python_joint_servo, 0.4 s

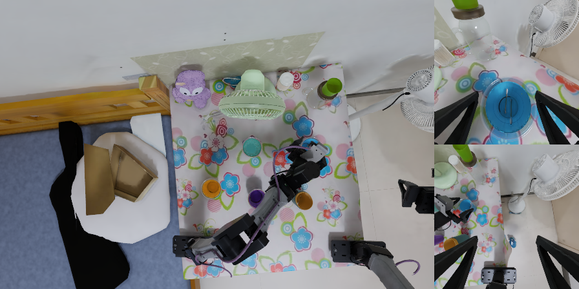R joints -12 73 91 -78 -5 -12, 276 -352 317, 50 -1 -87, 1 -100 2, 90. L joints -52 127 78 17 -12 -7, 394 -128 84, 68 -52 -51, -62 -79 -1, 90. Camera 329 162 1057, 7 7 -99, 1 -100 -7
right.servo_j([-0.210, 1.281, 1.587, -1.363, -0.096, -0.205])
right.gripper.move(0.090)
left.servo_j([-0.899, 2.220, 1.364, 0.300, -0.204, -0.117])
left.gripper.move(0.090)

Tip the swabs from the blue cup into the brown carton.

left.gripper.move(0.076)
